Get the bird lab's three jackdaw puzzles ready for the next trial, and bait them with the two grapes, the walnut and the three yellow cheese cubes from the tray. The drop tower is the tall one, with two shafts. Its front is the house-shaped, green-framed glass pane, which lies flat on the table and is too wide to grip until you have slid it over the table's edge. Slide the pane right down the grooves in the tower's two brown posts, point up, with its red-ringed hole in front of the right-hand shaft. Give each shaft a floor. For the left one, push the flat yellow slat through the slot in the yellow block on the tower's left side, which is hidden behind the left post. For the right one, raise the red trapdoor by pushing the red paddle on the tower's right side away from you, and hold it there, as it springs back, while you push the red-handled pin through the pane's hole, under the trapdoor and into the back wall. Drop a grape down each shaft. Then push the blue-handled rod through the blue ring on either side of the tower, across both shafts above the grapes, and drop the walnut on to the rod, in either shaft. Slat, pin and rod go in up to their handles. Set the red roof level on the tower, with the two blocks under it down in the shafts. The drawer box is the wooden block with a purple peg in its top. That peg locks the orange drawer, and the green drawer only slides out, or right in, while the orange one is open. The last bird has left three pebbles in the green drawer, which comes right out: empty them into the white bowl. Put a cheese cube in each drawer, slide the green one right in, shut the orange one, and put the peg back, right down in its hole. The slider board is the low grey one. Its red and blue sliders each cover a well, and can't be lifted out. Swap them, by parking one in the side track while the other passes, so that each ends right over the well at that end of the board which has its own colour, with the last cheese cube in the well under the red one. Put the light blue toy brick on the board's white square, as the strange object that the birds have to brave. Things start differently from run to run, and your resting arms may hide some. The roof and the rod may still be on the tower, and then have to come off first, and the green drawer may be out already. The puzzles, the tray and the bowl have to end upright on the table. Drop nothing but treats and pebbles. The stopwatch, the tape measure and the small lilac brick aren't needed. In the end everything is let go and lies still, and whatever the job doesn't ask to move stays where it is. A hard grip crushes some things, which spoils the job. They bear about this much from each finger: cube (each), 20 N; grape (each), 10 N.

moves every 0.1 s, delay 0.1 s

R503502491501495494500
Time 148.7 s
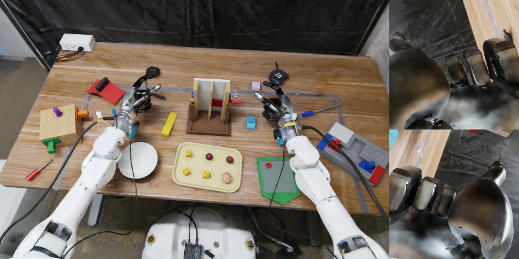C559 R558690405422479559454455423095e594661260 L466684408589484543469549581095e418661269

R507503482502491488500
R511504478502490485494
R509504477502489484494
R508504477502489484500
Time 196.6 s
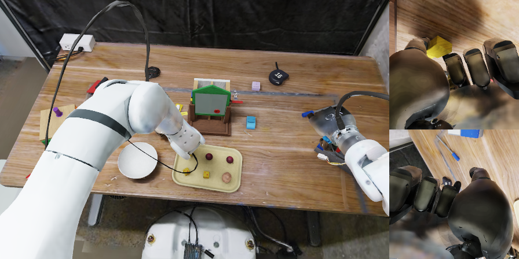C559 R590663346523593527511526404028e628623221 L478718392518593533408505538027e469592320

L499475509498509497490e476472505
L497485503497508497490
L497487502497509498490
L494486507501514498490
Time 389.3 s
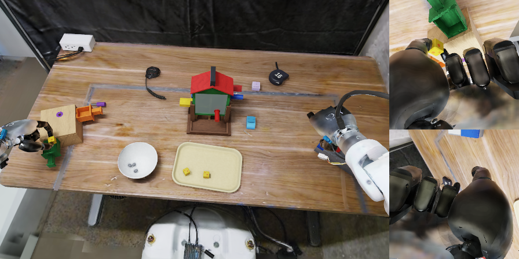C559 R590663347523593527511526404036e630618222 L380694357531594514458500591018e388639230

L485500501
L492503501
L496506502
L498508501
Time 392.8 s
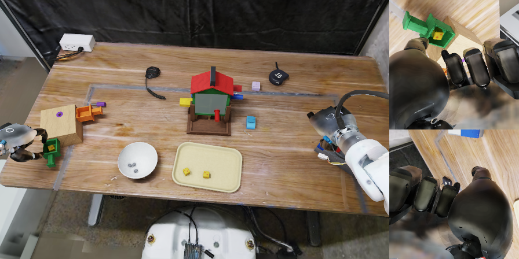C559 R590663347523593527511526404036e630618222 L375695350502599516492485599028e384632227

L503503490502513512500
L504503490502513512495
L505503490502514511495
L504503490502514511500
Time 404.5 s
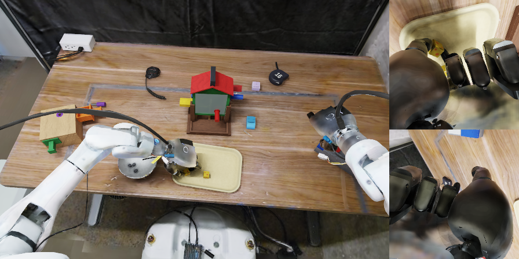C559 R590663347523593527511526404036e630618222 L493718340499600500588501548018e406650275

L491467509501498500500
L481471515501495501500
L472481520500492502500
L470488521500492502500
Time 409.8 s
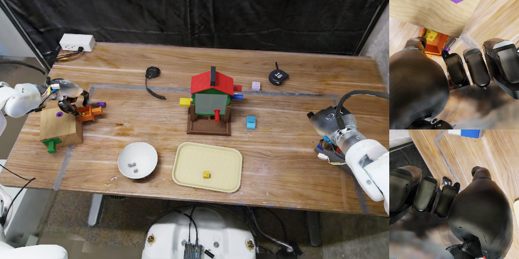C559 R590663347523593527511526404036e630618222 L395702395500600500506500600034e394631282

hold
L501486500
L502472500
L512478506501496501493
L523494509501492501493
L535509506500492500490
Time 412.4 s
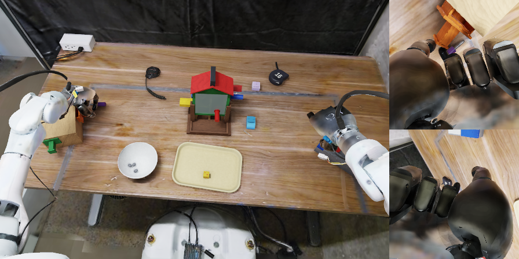C559 R590663347523593527511526404036e630618222 L404710397500600500481500598008e398643275

L493500498
L492500497
L492500498
L495500499
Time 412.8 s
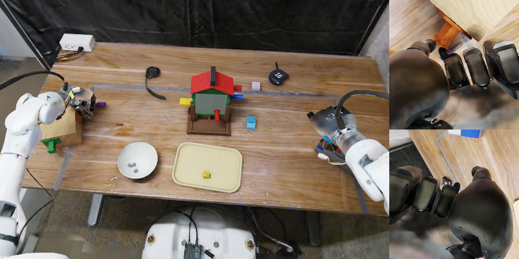C559 R590663347523593527511526404036e630618222 L402710397500600500481500598008e398643275

L496500499
L496500499
L496500499
L497500499
L497500499
L497500499
L497500499
L501487501
L506474502
L510476510500503507511
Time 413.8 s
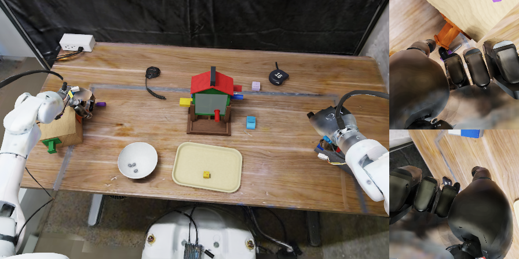C559 R590663347523593527511526404036e630618222 L401708396500600498480502598008e398642275

L515486515498507513511
L520497516496508515516
L520500518497509515513
L518501518498509515511
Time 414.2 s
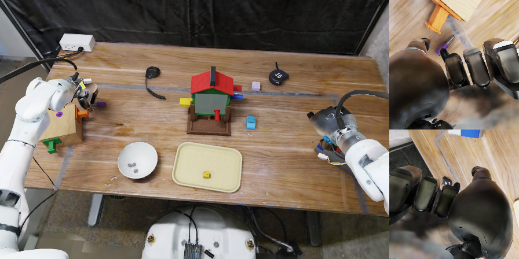C559 R590663347523593527511526404036e630618222 L404704401480598496487501599024e399640281

L516501517498508515507
L516500516498508515505
L516499516499508516500
L514499516500508516500
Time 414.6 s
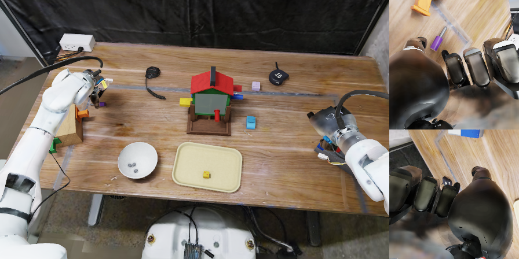C559 R590663347523593527511526404036e630618222 L407704407457590498496501600033e404639288

L514499516500508515500
L511500510500505509500
L508504505500503503500
L502508502
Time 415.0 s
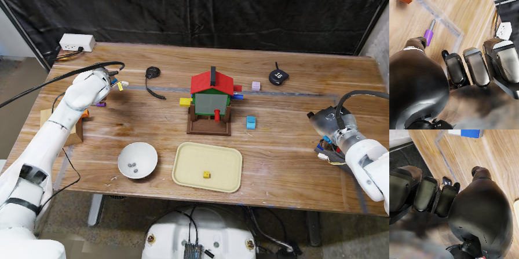C559 R590663347523593527511526404036e630618222 L410704411443582502504500600034e408639293

L502509502500501501500
L503508502500501502500
L504508503
L504508503500502501500
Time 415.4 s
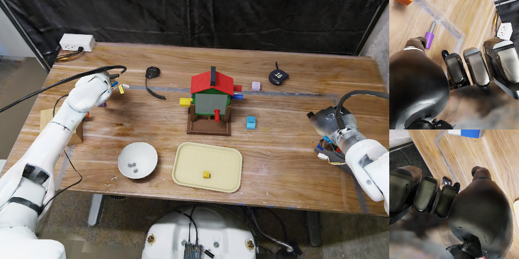C559 R590663347523593527511526404036e630618222 L408707412440580503505500600034e409639293

L503507503
L504504502
L505501501
L506500501
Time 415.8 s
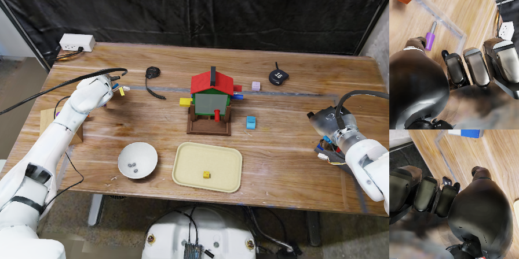C559 R590663347523593527511526404036e630618222 L408709412439580503505500600034e410639294

L506500501
L506500501
L506500501
L505500501
L503500501
hold
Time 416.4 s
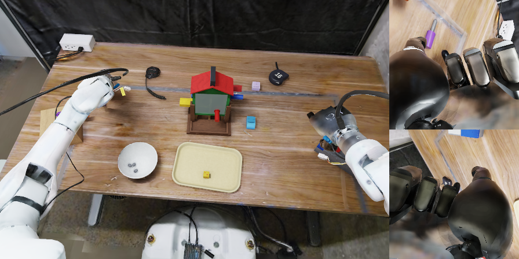C559 R590663347523593527511526404036e630618222 L409709412440580504506500600034e410639294

hold
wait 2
L497508501
L494515501
L492517499
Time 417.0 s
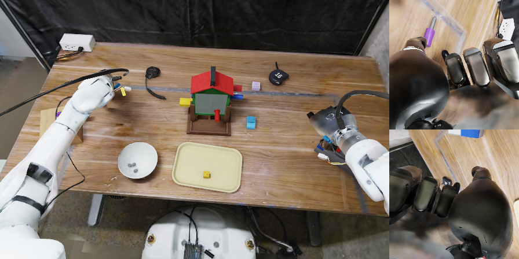C559 R590663347523593527511526404036e630618222 L409712413440580505507499600034e411640294

L493514499499500501500
L495511500
L496509500
L496508499
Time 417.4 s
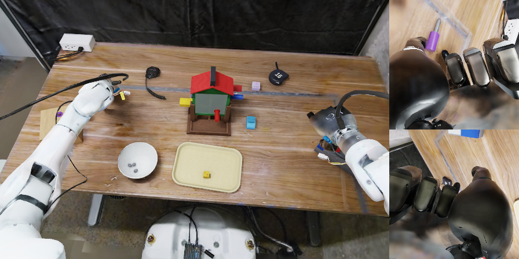C559 R590663347523593527511526404036e630618222 L407716413440580504507500600034e412640295

L495508500
L496505500
L497505499
L497506500
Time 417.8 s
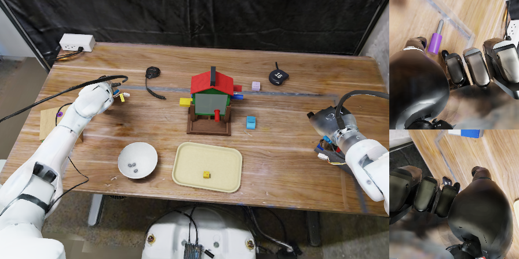C559 R590663347523593527511526404036e630618222 L406718414439580504507500600034e413640295

L497505499
L497503499500500500465
L498501499500501500465
L497501499500500500490
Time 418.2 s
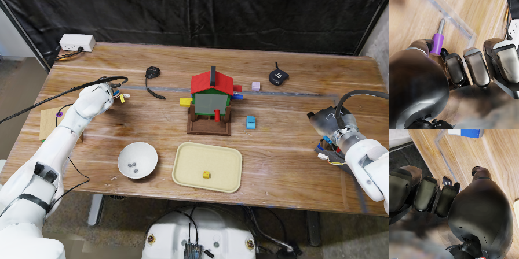C559 R590663347523593527511526404036e630618222 L406719414440580505508500600013e413640295

L497501498500500500490
L498501498500500500490
L498501499
hold
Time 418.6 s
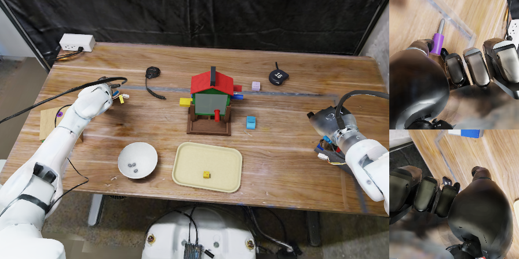C559 R590663347523593527511526404036e630618222 L406719414440580505508500600013e412640295

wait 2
L499486499
L499472499
L497458500502498497490
L496453499504496493490
L490456495506494489490
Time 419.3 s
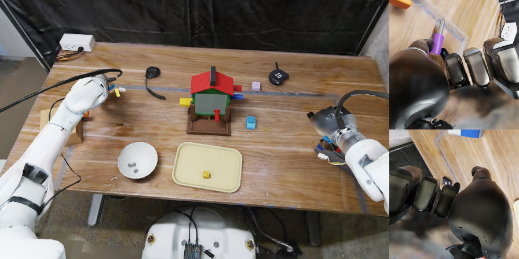C559 R590663347523593527511526404036e630618222 L405709412443582504505499600013e408638292

L487462492507493486490
L485472489507492486490
L484478489507491486490
L485484489507492485490
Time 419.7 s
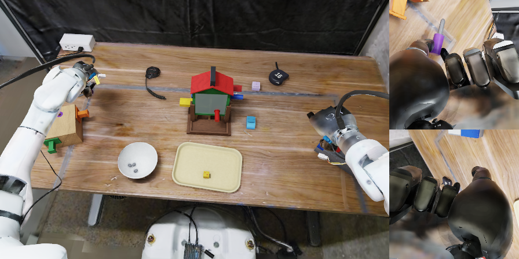C559 R590663347523593527511526404036e630618222 L401695409460592506494491599013e400637285

L485486489507492485490
L484487488507491485490
L485488489507491485490
L484490489507491486490
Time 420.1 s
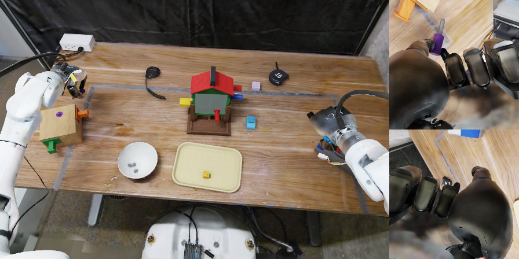C559 R590663347523593527511526404036e630618222 L396690405482598510480486597013e395638276

L484490488506492486490
L485491488506492485490
L485491489507491485490e503513480
L486492488507491485490e505514480
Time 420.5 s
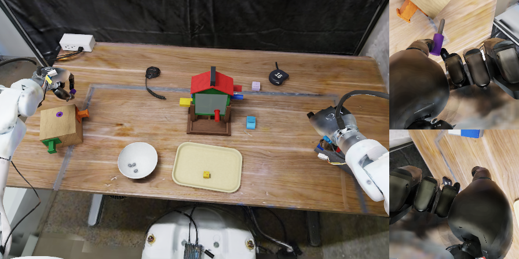C559 R590663347523593527511526404036e630618222 L390686401501598517465484592013e393641268

L487492488507491484490
L484491489507491484490
L485492489507492485490
L484493488507491485490
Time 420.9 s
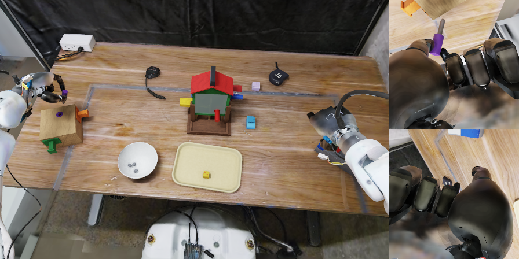C559 R590663347523593527511526404036e630618222 L385683397521594527451486586013e395646261

L485494487506491484490
L485494488506491485490
L485494489507491485490
L486498489507491485490
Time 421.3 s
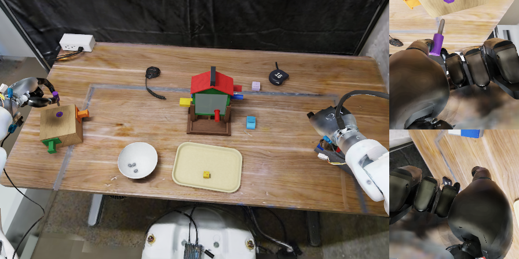C559 R590663347523593527511526404036e630618222 L380680393538584538439492578013e398650255

L485502488507491485490
L489508492504495490490
L494512496501498496490
L499509499
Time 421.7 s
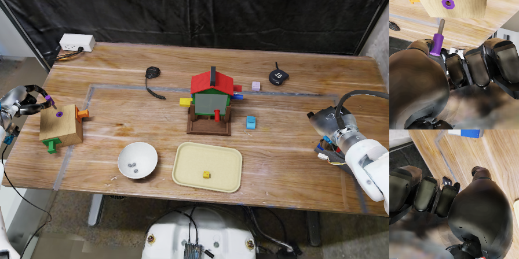C559 R590663347523593527511526404036e630618222 L375682390547574547431498572013e401654252

L500507500501499499490
L501507500
L501509500500500499490
L501509500
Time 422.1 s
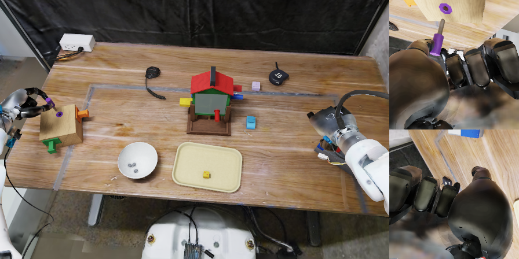C559 R590663347523593527511526404036e630618222 L375685390548573549430498571013e402655251

L501507500501500499490
L501503501
L502501501
L501499501
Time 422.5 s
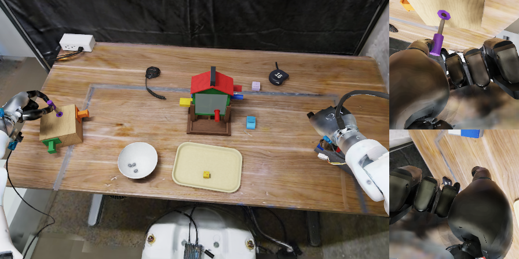C559 R590663347523593527511526404036e630618222 L374687389548573549430499571013e402655252

L502498501
L502498501
L502498501
L501499501
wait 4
L501500500
L501501500500500501490
L502502499500500503490
L502503498500500503490
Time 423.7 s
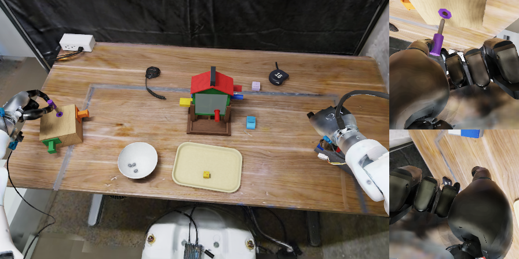C559 R590663347523593527511526404036e630618222 L375687390548573549430498571013e403655251

L502505498
L500507499
L500507499
L499507499
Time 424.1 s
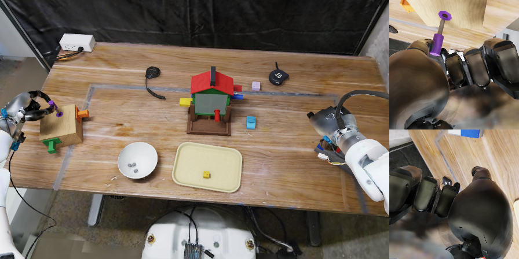C559 R590663347523593527511526404036e630618222 L375688389547573550430496571013e403656251

L500506499
L500506499
L500508500
L499509500
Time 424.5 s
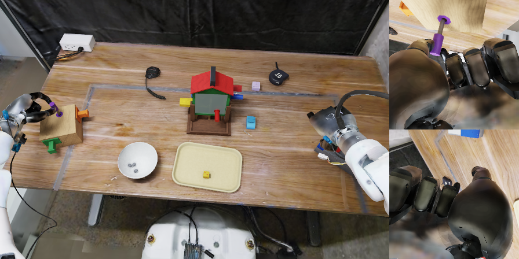C559 R590663347523593527511526404036e630618222 L375690389546573550430496571013e403656251

L500508500
L500508499
L500509500
L500510500
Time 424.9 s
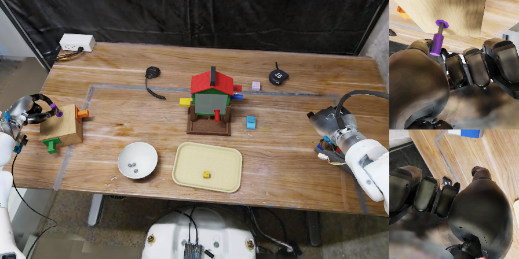C559 R590663347523593527511526404036e630618222 L375692389546573550430496571013e403656251

L500509500
L500508500
L500509500
L500509500
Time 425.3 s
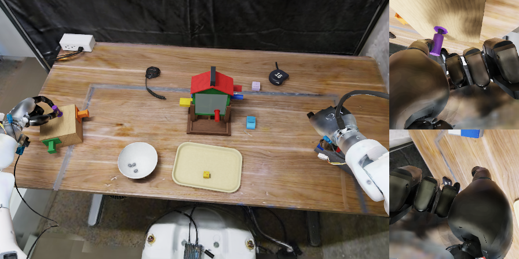C559 R590663347523593527511526404036e630618222 L375695389546573550430496571013e404656252

L500509500
L500505500
L500503500
hold
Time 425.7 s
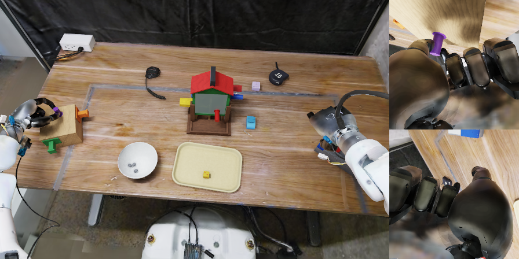C559 R590663347523593527511526404036e630618222 L375698389546573550430496571013e404656253

hold
L500500500
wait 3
L500500500500500500526
L500500500500500500526
L500500500500500500517
hold
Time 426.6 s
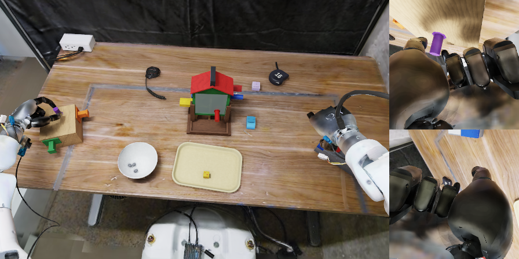C559 R590663347523593527511526404036e630618222 L375698389546573550430496571033e404656253

hold
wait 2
R512506499499504503494 L498490497
R524513498498508506494 L495480494
R532517497498510506492 L493473490
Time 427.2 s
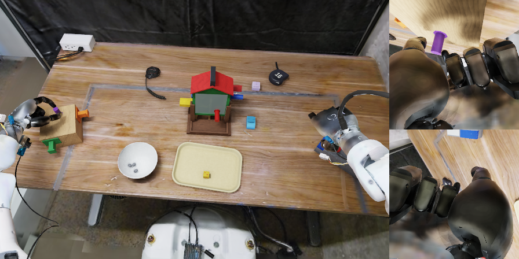C559 R592665346521594526507525403033e630618220 L375696389547573549430497571034e404656252

R533517497498510506494 L493471488
R532516497497510506493 L501471484
R531515498497510506495 L508470480
R521509499499507504500 L508480484
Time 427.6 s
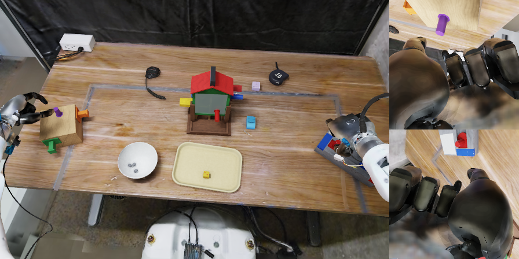C559 R604671344516597520492522403020e628622216 L375684384547573549430497571034e402656246

R522509500499507505495 L502493492
R526512499499509506495 L499500497
R534514499499511507500
R532515498498510508500
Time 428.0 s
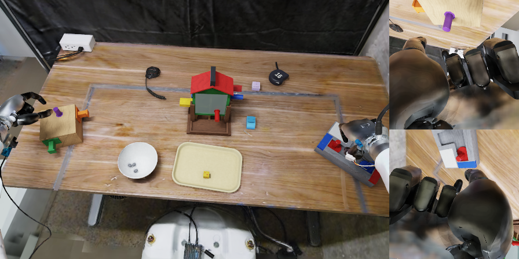C559 R614676343510598517479519404013e626624213 L376681381546573549430496571034e403656242

R533516498498510507500
R534514499499511507500e494512497
R533514499499511508495e493513497
R531516498499510508495
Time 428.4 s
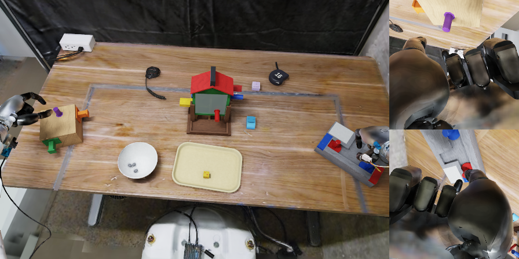C559 R626682342501599514464514408010e624627212 L376681381546573549430496571034e403656242

R531515498500510508500
R532516498500511508500
R533516498500511508500
R532516498500510508500
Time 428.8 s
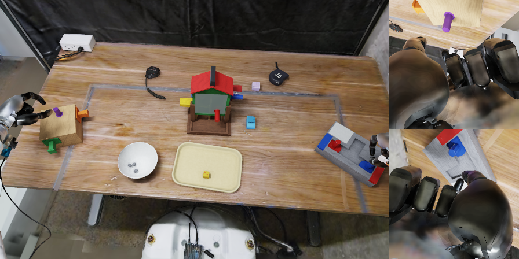C559 R640689340491598515448508415004e622631212 L376681381546573550430496571034e403656242

R520510499500506505500
R517508499500505504500
R516508500500506505500
R519510499499507505500
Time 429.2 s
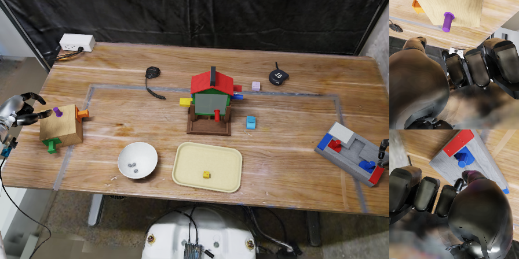C559 R647693339485598516442505419004e622633213 L376681381546573550430496571034e403656242

R512506500500504503500
R508507500500502502500
R505509500500502502500
R505509499
